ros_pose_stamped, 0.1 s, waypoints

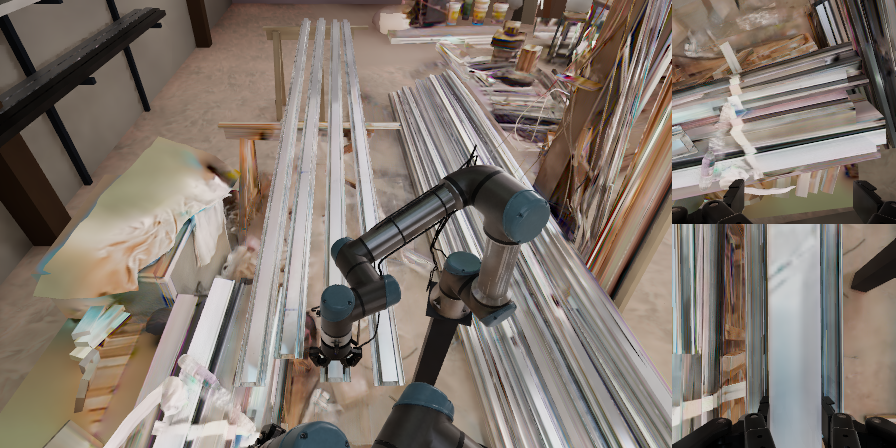R 310 78 931, 1 0 -100, -96 -28 0, 42. L 369 434 1175, 48 -1 -88, 2 100 -1, 88. Camera 167 571 1920, 21 -72 -67, -96 -29 1
right_pose: {position: {x: 0.3102, y: 0.0779, z: 0.9305}, orientation: {x: -0.800, y: 0.600, z: -0.002, w: 0.001}}
right_gripper: {position: 0.0421}
left_pose: {position: {x: 0.3689, y: 0.4340, z: 1.1754}, orientation: {x: 0.007, y: 0.969, z: -0.006, w: 0.245}}
left_gripper: {position: 0.0876}

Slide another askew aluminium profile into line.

right_pose: {position: {x: 0.3074, y: 0.0819, z: 0.9203}, orientation: {x: -0.798, y: 0.603, z: -0.002, w: 0.001}}
right_gripper: {position: 0.0013}
